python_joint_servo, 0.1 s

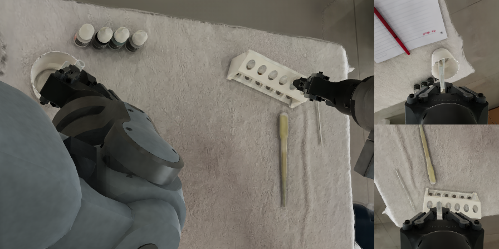R joints -119 -36 47 99 -42 23 -23, 500 -422 65, 34 -4 -94, 11 99 0, 11. L joints -30 -82 86 -108 32 6 75, 444 -66 99, 54 0 -84, 26 95 16, 10. Camera 281 24 700, 18 -37 -91, 9 -92 39
right.servo_j([-2.082, -0.631, 0.823, 1.733, -0.733, 0.397, -0.400])
right.gripper.move(0.011)
left.servo_j([-0.516, -1.431, 1.509, -1.892, 0.566, 0.105, 1.302])
left.gripper.move(0.010)

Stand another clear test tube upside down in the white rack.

right.gripper.move(0.004)
left.servo_j([-0.531, -1.425, 1.495, -1.903, 0.551, 0.095, 1.310])
left.gripper.move(0.004)
